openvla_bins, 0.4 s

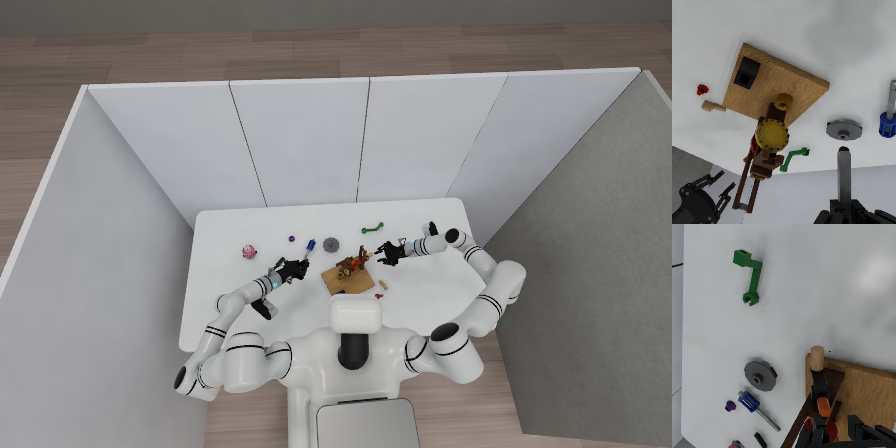R 162 120 1314, -65 22 73, 37 93 5, 24. L -110 142 1246, 62 -27 73, -75 -45 47, 9. Camera 1356, 1 -48 -88

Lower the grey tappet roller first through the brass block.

128 128 128 128 128 128 99 161 120 129 152 150 135 0
